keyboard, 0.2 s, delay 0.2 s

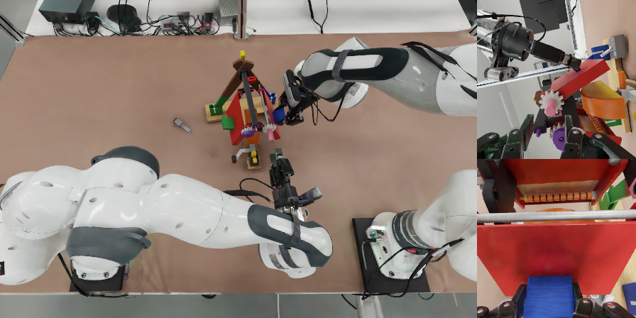R 143 770 457, -51 86 -8, -17 -1 98, 51. L 111 708 280, -15 -1 99, -18 98 -2, 37. Camera 934, -1 94 35, 100 1 0

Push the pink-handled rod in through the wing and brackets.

R> x40 L> a2 r1 w11
